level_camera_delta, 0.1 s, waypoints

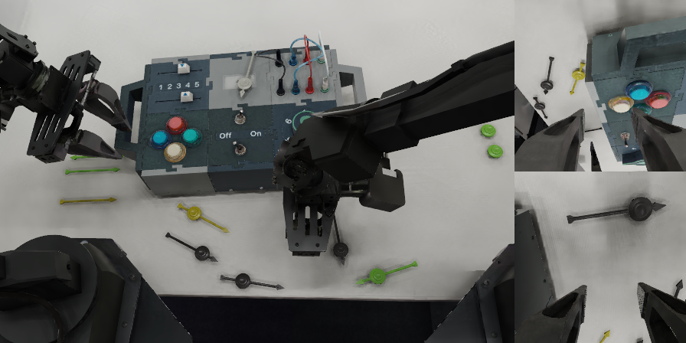R 12 636 236, -3 100 2, -5 2 -100, 40. L -242 559 329, 41 91 -7, 17 0 98, 39. Camera 706, -8 90 44, 100 8 0

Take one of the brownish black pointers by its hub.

R444495488503497495499 L501500500500500500501
